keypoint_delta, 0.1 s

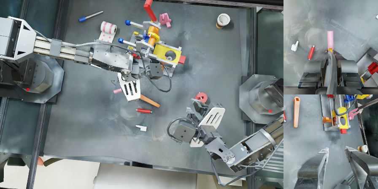R 164 701 97, -29 63 72, 31 -64 70, 30. L -50 803 176, -3 100 -9, -25 8 97, 3. Camera 919, 1 98 19, 100 -1 0

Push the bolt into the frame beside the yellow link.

R465517480497463537501460518 L506479503508499485513498496
